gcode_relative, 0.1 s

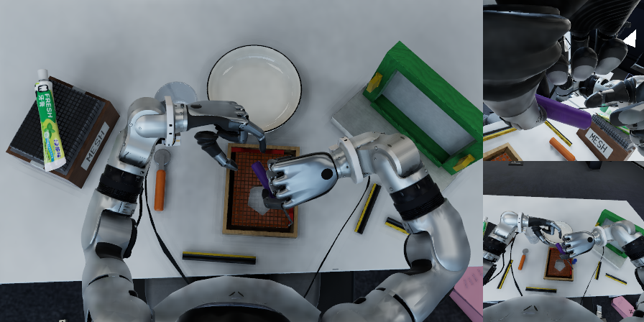R 224 -46 153, 1 52 -85, 55 -72 -43, 15, tips 8 -78 134, 6 -106 134, 13 -74 87, 27 -78 83, 40 -81 75. L 271 -5 174, -65 -54 -54, 54 -82 17, 42, tips -7 68 135, -8 123 133, 5 79 82, 19 82 79, 34 82 75. Camera 61 -6 947, 25 1 -97, 4 -100 0

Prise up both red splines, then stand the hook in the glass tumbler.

T1 G91 G1 X0.0 Y0.0 Z0.0 A0.0 B0.0 C0.0 S0.0
T2 G91 G1 X-1.4 Y-2.6 Z-2.0 A-0.2 B0.0 C-0.4 S40.0
